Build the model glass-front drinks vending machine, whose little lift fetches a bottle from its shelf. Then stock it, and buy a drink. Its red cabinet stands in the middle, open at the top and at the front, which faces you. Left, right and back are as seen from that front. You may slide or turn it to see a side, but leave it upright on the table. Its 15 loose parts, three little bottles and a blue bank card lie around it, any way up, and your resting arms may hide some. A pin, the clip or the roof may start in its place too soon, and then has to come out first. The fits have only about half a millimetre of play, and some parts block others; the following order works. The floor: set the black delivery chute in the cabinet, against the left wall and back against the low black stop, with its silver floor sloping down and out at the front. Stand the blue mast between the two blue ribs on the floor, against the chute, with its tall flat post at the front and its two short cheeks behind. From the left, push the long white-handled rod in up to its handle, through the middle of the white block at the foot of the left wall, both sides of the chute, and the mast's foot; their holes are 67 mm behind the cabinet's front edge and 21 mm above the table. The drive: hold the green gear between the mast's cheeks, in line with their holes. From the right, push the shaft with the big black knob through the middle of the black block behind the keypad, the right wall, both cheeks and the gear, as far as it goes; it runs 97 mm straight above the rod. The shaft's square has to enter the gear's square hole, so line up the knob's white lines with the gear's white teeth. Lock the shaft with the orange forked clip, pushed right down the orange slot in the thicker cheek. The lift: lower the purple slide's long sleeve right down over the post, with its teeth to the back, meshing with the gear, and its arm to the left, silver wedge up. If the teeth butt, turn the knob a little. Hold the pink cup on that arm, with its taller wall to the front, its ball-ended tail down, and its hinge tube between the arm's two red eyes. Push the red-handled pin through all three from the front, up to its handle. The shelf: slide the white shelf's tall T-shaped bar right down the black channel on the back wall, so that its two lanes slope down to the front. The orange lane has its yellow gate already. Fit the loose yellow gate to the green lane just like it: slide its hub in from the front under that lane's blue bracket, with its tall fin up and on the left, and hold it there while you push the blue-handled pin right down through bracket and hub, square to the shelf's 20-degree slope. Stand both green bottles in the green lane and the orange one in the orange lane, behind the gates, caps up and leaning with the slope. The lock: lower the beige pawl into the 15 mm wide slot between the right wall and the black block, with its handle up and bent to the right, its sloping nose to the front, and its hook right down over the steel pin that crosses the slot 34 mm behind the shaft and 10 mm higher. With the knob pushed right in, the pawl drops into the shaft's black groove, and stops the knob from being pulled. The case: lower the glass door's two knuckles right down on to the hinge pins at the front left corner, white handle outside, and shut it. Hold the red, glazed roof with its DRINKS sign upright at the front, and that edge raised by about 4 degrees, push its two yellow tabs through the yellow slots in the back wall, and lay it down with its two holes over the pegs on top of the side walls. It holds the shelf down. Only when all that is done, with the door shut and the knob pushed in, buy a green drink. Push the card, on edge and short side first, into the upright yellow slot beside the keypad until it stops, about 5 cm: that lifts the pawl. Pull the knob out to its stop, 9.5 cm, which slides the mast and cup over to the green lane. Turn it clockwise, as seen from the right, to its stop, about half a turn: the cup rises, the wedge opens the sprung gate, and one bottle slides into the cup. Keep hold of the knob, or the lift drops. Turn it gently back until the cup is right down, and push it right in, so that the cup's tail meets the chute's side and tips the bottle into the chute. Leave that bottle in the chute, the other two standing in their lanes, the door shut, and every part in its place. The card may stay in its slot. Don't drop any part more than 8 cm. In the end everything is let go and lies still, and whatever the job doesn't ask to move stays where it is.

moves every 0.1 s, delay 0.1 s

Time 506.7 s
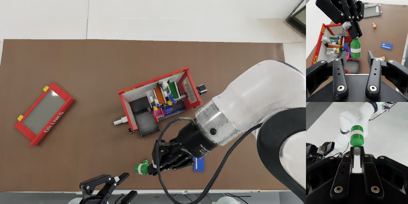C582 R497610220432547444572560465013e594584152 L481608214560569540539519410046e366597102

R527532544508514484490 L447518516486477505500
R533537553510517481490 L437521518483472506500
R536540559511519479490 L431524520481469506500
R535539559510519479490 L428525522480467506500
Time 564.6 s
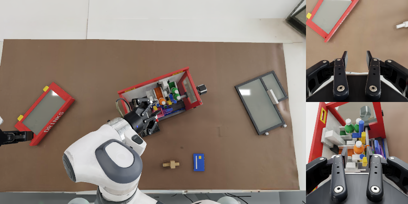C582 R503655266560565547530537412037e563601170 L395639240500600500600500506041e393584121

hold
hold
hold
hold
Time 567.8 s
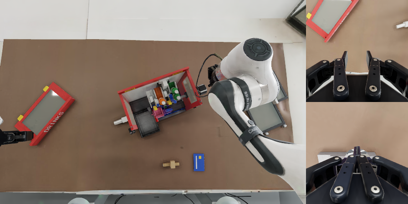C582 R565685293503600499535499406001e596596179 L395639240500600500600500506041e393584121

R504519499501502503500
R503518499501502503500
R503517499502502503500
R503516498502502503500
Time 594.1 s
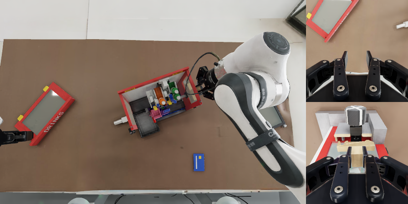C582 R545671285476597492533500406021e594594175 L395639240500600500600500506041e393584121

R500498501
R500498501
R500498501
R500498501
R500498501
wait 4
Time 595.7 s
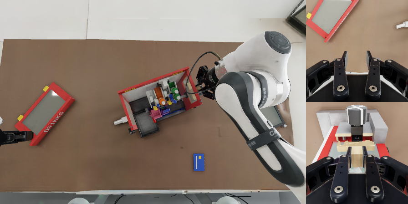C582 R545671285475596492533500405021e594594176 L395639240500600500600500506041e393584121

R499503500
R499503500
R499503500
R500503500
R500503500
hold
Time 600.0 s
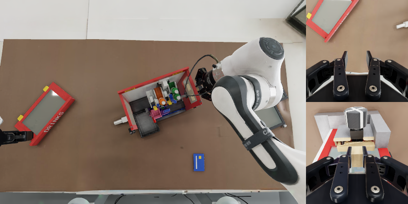C582 R545676285474596493530501405021e594593175 L395639240500600500600500506041e393584121

R498506505
R500508507501499500490
R502509507
R504511507
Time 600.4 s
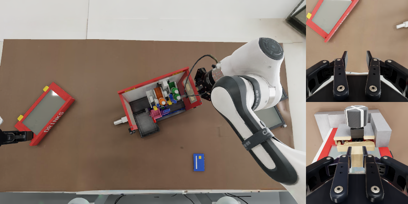C582 R544676285474596493530501405021e594593175 L395639240500600500600500506041e393584121

R505513506500499498490
R507514505
R508515504
R509515502499499497490
R509516501499499497490
R509517499498499497490
R508517498498499497490
R508518496497499498490
R506518495497499498490
R505519495497499499490
R503519495497499499490
R501519495497498500490
R500519496497498500490
R499519496
R498519498498498500490
R497518499
R497518501499498500490
R498519502
R499519502
R500519502
R502519501
R503519500499498499490
R503519500
R503519500
R503519500
R503519500
R500500500500500500490
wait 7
R502503500500499499490
R503506500499498499490
R504506500
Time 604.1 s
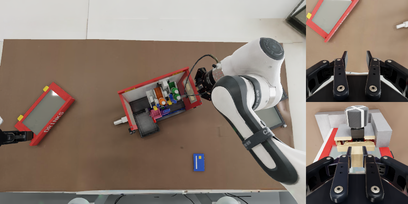C582 R544676285473596493529501404021e594593175 L395639240500600500600500506041e393584121

R504509500
R504512500
R504514500
R504517500
R504520500
R504522500
R504525500
R503528500499498498490
R500500500500500500490
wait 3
R499500501
R497502502500498501490
R497503503
R496504504501497502490
R497506505501497501490
R499507506502497500490
R500509507502498499490
R502510507502498499490
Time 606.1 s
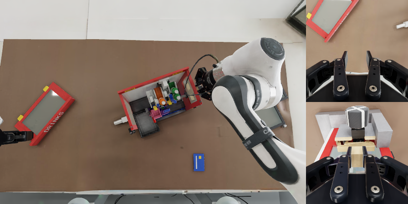C582 R544676286473596494529502404021e593593175 L395639240500600500600500506041e393584121

R504511506502498498490
R506513505501498497490
R507513504501497496490
R509514503500497496490
R510514502500497495490
R511515501499497495490
R511515499498497495490
R511515497498497494490
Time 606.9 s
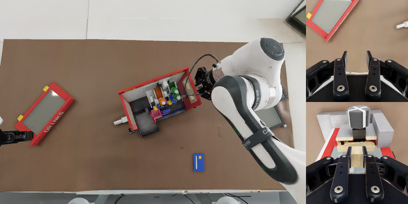C582 R544676286473596494529502404021e593593175 L395639240500600500600500506041e393584121

R511515496497497495490
R511516494496497495490
R510516493495497495490
R508516492495497496490
R507516491494497496490
R506516490494497497490
R504516490494497498490
R502516491494497499490
R500516491494497500490
R499516491495497500490
R498517493495497501490
R496517494496497501490
R496517495497497502490
R495518497498497502490
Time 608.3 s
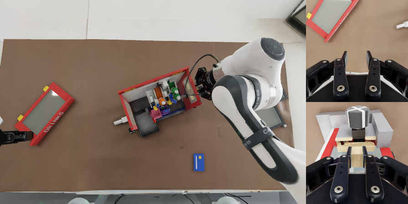C582 R544676286473596494529502404021e593593175 L395639240500600500600500506041e393584121

R495518498498497501490
R495517500499497501490
R496517501500497501490
R496518501500497500490
R498518501500497500490
R499518500499497499490
R501518499499497498490
R502518498498497497490
R502518498498497497490
R502519498498497497490
R502519498498497497490
R502520498498497497490
R500500500500500500490
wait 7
R501496499499499499490
R502492498499497497490
R502492498498497497490
R502493498498497497490
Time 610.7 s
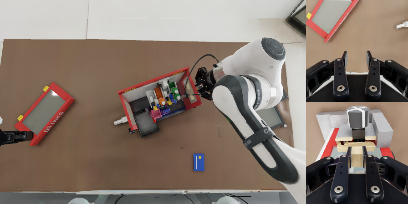C582 R545676286472596494529502404021e593593175 L395639240500600500600500506041e393584121

R502494498499497497490
R502495499499498498490
R502495499499498498490
R502495499499498498490
R502496499499498498490
R502496499499498498490
R502496499499498498490
R502496499499498498490
R502496499499498498490
R502496499499498498490
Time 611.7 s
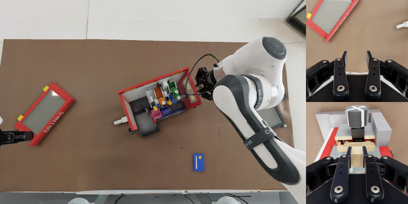C582 R545675285473596493530501404021e593593175 L395639240500600500600500506041e393584121

R502497500
R502499502
R502501502
R502501502
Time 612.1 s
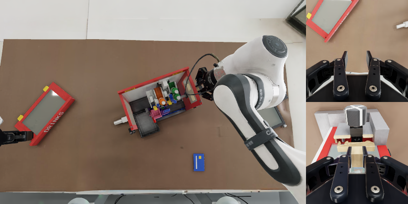C582 R545674285474596492531501405021e593593175 L395639240500600500600500506041e393584121

R502501502
R502501502
R502501502
R502501502
R501501502
R501501502
R500502502
R500502502
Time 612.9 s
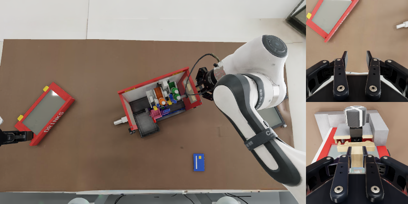C582 R545674285474596492531500405021e593593175 L395639240500600500600500506041e393584121

R500502502
R500502502
R500502502
R500502502
R500502502
R500501502
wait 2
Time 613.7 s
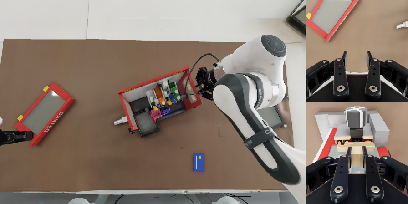C582 R545674285475596492531500405021e593594176 L395639240500600500600500506041e393584121

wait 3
R501503499500500499490
R501506499
R501507499500500498490
R500509499
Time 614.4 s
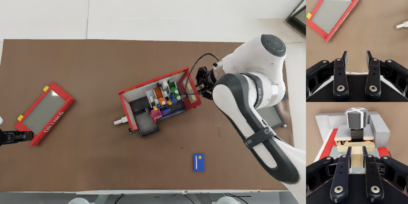C582 R546675286475597492531500405021e593594176 L395639240500600500600500506041e393584121

R499510499
R499510499
R499511499
R499512499
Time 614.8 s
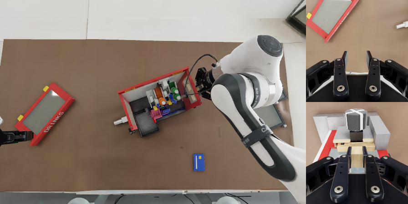C582 R546677285476597491532499405021e593594177 L395639240500600500600500506041e393584121

R499512500
R499513499
R499514499
R499514498
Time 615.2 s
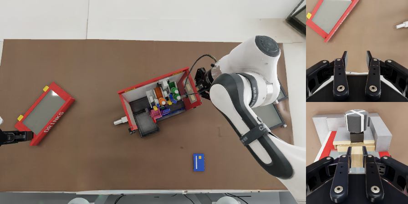C582 R545678286476597491532499405021e593595178 L395639240500600500600500506041e393584121

R500515497
R500516497
R500514497
R500517497
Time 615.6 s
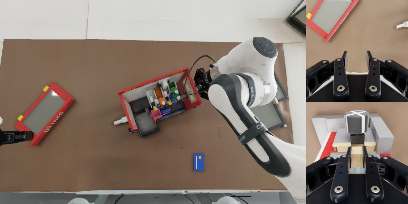C582 R545680286476597491532499405021e593595178 L395639240500600500600500506041e393584121

R501519497
R501521497
R501524497
R500500500500500500490
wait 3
R500500500500500500524
R500500500500500500524
R500500500500500500524
R500500500500500500516
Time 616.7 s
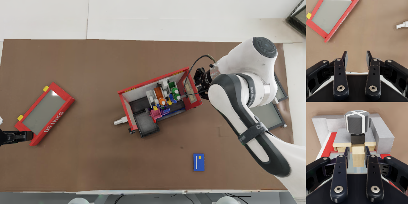C582 R545680286476597491532499405035e593595178 L395639240500600500600500506041e393584121

hold
hold
hold
hold
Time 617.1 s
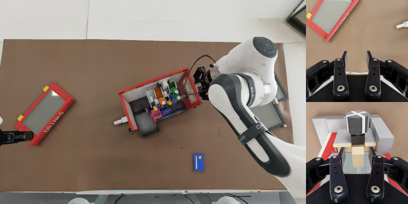C582 R545680286476597491532499405045e593595178 L395639240500600500600500506041e393584121

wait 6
R501493500
R503485501
R505478502
R506472502
R507470502
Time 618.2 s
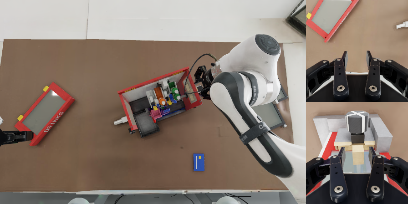C582 R546677287476597490532498405045e593595178 L395639240500600500600500506041e393584121

R507470501
R506478500
R504486499
R503492498
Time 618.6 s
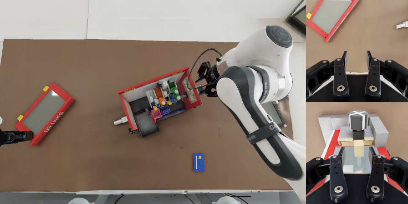C582 R547670288476597490532498405045e593595178 L395639240500600500600500506041e393584121

R502495498
R502496497
R502496497
R502496497
R502496497
R502496497
R501496498
R501497498
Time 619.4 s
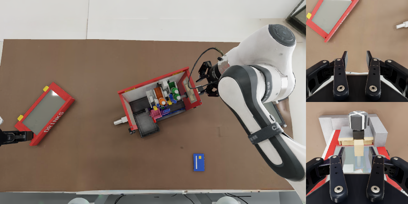C582 R548669288476597491532499405045e593595178 L395639240500600500600500506041e393584121

R500499498
R499501498
R498501498
R498501498
R498501498
R498501498
R498501498
R499501498
R499501498
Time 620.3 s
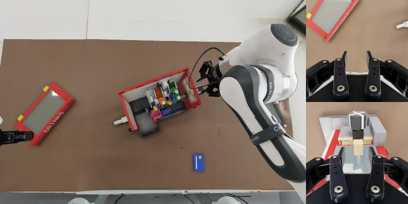C582 R548668287476597491532499405045e593595178 L395639240500600500600500506041e393584121

R500502499
R500502499
R500502499
R500502499
R500502499
R512506498500505500500
R524509498500510500500
R541514498500516500500
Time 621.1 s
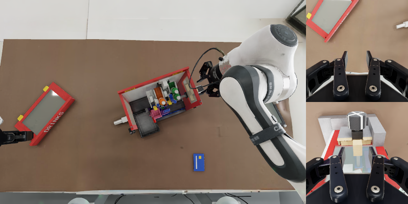C582 R550670287476597490529497404045e594594177 L395639240500600500600500506041e393584121

R552517498501520500500
R564520496502525500496
R570522495503528500500
R573523493503530500494
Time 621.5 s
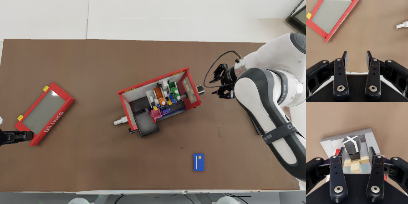C582 R565675287476597494510496401043e597592173 L395639240500600500600500506041e393584121

R573523492502530500500
R573523492502530500500
R572523494502530500500
R572523495503531500500
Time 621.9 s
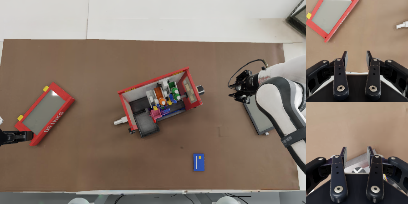C582 R589683285476597502479496402039e602589168 L395639240500600500600500506041e393584121

R572523496503531500500
R573522497503531500500
R573522497503530500500
R573521498503530500495
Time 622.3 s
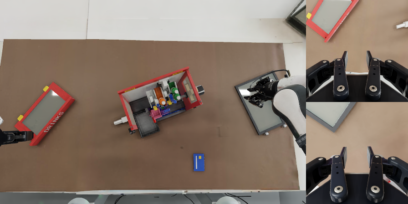C582 R612691283478597510449497414039e605588165 L395639240500600500600500506041e393584121

R573521499502530500495
R573522501502530499494
R574524503502530499500
R571525505502528499500
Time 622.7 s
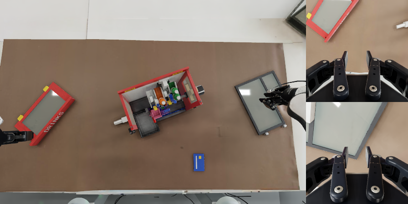C582 R635697280482597516425497434034e609588165 L395639240500600500600500506041e393584121

R567525506502526499500
R558522508501522498500
R551519509501519498500
R533511512502512498500
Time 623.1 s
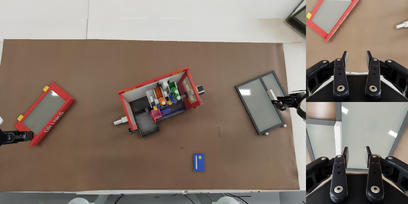C582 R655705278488597520409497458033e612590169 L395639240500600500600500506041e393584121

R521505514502507498500
R512500515502503498500
R508498515
R508498515
